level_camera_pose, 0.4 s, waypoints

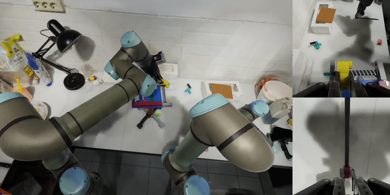R 549 980 492, 2 96 27, -100 0 8, 12. L 89 708 584, 49 87 4, 3 3 -100, 17. Camera 1053, 1 83 56, 100 -2 0
R637745373502596527400500508012 L522677396549587504503503400017

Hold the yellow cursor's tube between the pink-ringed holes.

R637745373502596527400500508000 L523678394549587505504503400000
